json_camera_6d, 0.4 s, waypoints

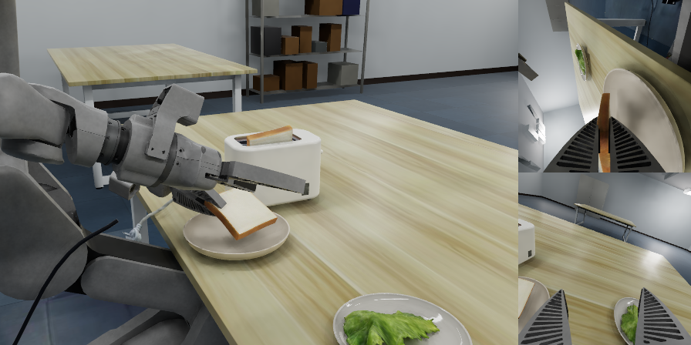R 21 20 746, 83 24 51, 53 -2 -85, 119. L -84 68 982, 85 47 -23, -24 75 62, 15. Camera 483, 0 -94 -34
{"right": {"position": [0.021, 0.020, 0.746], "rotation": [0.188, -0.972, 0.145, 0.532, -0.023, -0.846], "gripper": 0.119}, "left": {"position": [-0.084, 0.068, 0.982], "rotation": [-0.466, 0.472, -0.748, -0.240, 0.746, 0.621], "gripper": 0.015}}

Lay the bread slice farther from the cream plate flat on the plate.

{"right": {"position": [0.021, 0.020, 0.746], "rotation": [0.188, -0.972, 0.145, 0.532, -0.023, -0.846], "gripper": 0.119}, "left": {"position": [-0.086, 0.074, 0.982], "rotation": [-0.466, 0.483, -0.741, -0.240, 0.738, 0.631], "gripper": 0.013}}
